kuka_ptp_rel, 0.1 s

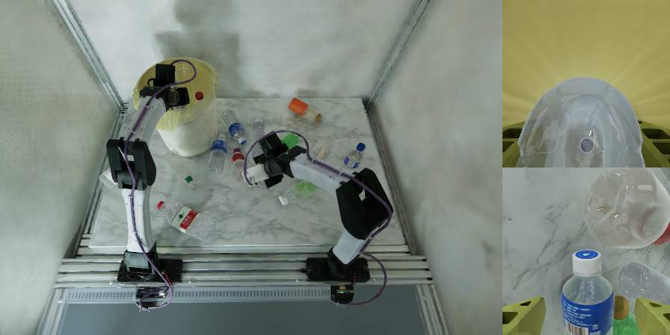R joints 38 97 65 -32 -2 -83, 323 -68 98, 34 28 -90, 80 42 43, 62. L joints -4 129 122 -38 -7 -13, 605 260 187, 70 4 -72, 14 -99 7, 46. Camera -168 -10 963, 51 -2 -86, -1 -100 1

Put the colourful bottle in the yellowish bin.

R: GRIP(61.8)
L: PTP_REL {A1 0.03, A2 -0.02, A3 0.11, A4 -0.10, A5 0.01, A6 0.02}
L: GRIP(1.7)
